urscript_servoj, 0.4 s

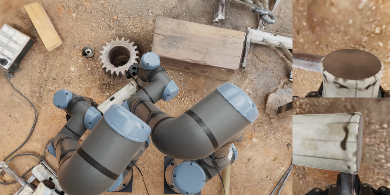R joints -52 -106 -131 -41 107 -5, 345 44 28, -28 14 -95, 61 -74 -29, 23. L joints -34 -89 -150 -46 79 -75, 275 226 26, 1 -32 -95, 75 63 -21, 71. Camera 60 -19 1260, 23 3 -97, 3 -100 -3
servoj([-0.9120, -1.8486, -2.2930, -0.7152, 1.8591, -0.0799]) # right
rq_move(188) # right
servoj([-0.6003, -1.5578, -2.6204, -0.8082, 1.3818, -1.3024]) # left
rq_move(47) # left

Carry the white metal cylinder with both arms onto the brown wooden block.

servoj([-0.9115, -1.8324, -2.2977, -0.7189, 1.8637, -0.0535]) # right
rq_move(254) # right
servoj([-0.6061, -1.5489, -2.6026, -0.8383, 1.3874, -1.2837]) # left
rq_move(165) # left
